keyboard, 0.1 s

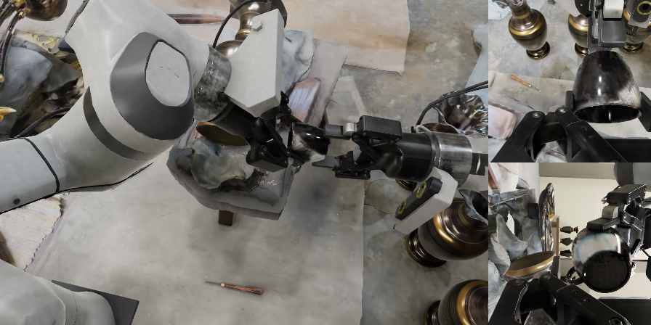R 117 451 303, -99 -3 11, 3 -100 -4, 86. L 86 452 309, 72 69 0, -8 8 -99, 64. Camera 899, 0 86 52, 100 0 0

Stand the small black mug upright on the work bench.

R> d14 r4 s3 i1 l1 x1 L> a2 f2 i1 e1 j1 x40
